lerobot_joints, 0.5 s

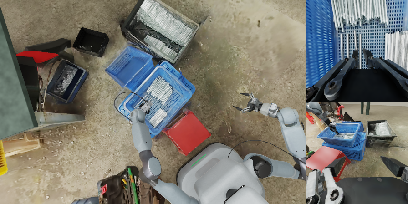R joints -134 51 108 122 52 -35 -51, 296 -447 520, 74 32 -60, 38 -93 -3, 101. L joints 148 81 -69 -47 -75 15 46, 655 46 287, 10 -33 -94, -99 -16 -4, 15. Camera 573 59 1728, 6 -4 -100, -63 -78 0
{"right_j1.pos": -133.8, "right_j2.pos": 51.4, "right_j3.pos": 108.4, "right_j4.pos": 122.1, "right_j5.pos": 52.2, "right_j6.pos": -34.5, "right_j7.pos": -51.5, "right_grip.pos": 100, "left_j1.pos": 148.1, "left_j2.pos": 80.5, "left_j3.pos": -69.4, "left_j4.pos": -46.6, "left_j5.pos": -75.3, "left_j6.pos": 14.8, "left_j7.pos": 46.4, "left_grip.pos": 15}

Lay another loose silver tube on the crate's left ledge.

{"right_j1.pos": -133.8, "right_j2.pos": 51.4, "right_j3.pos": 108.4, "right_j4.pos": 122.1, "right_j5.pos": 52.2, "right_j6.pos": -34.5, "right_j7.pos": -51.5, "right_grip.pos": 100, "left_j1.pos": 152.3, "left_j2.pos": 81.6, "left_j3.pos": -71.5, "left_j4.pos": -42.9, "left_j5.pos": -72.8, "left_j6.pos": 14.6, "left_j7.pos": 46.2, "left_grip.pos": 15}
